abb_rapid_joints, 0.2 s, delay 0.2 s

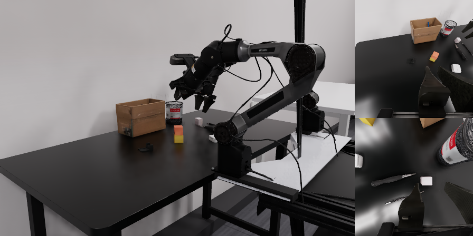R joints 13 122 -95 24 56 -69, 447 -128 78, 12 34 -93, 95 -32 1, 61. L joints 4 39 -31 -21 41 30, 221 270 217, 73 -17 -66, -22 -97 0, 24. Camera -480 1046 392, 66 -72 -24, -73 -68 1
T_ROB_R: MoveAbsJ [13.4,122.0,-95.3,24.4,56.4,-69.0], vmax, fine, tool0;
T_ROB_R: g_MoveTo 61.4;
T_ROB_L: MoveAbsJ [3.7,39.1,-30.9,-20.9,41.0,30.4], vmax, fine, tool0;
T_ROB_L: g_MoveTo 24.0;

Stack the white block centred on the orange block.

T_ROB_R: MoveAbsJ [13.3,123.2,-94.2,26.0,54.6,-70.7], vmax, fine, tool0;
T_ROB_R: g_MoveTo 62.4;
T_ROB_L: g_MoveTo 24.4;
